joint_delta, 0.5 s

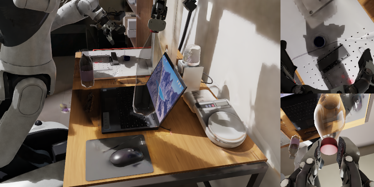R joints -96 47 95 -90 41 40 87, 339 -455 378, -18 -10 -98, -54 -83 18, 32. L joints 72 -81 -66 -113 75 -27 -71, 442 39 165, 52 -46 -72, -79 -58 -20, 120. Camera -129 -1111 624, 45 71 -54, 86 -52 3

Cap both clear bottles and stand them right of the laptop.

R411506379731534418498489 L374448518694476609362501
